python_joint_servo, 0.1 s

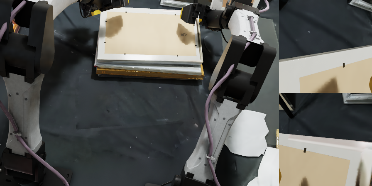R joints -10 138 120 -34 -46 -10, 596 -181 132, 55 63 -55, 44 -77 -45, 94. L joints -3 122 103 -30 21 -23, 554 105 144, 58 -40 -71, 3 -86 50, 94. Camera -116 -25 730, 52 -2 -86, 14 -98 11
right.servo_j([-0.168, 2.403, 2.096, -0.601, -0.796, -0.171])
right.gripper.move(0.094)
left.servo_j([-0.060, 2.133, 1.791, -0.531, 0.374, -0.398])
left.gripper.move(0.094)

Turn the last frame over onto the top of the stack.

right.servo_j([-0.122, 2.391, 2.044, -0.582, -0.895, -0.155])
left.servo_j([-0.098, 2.136, 1.769, -0.502, 0.489, -0.395])
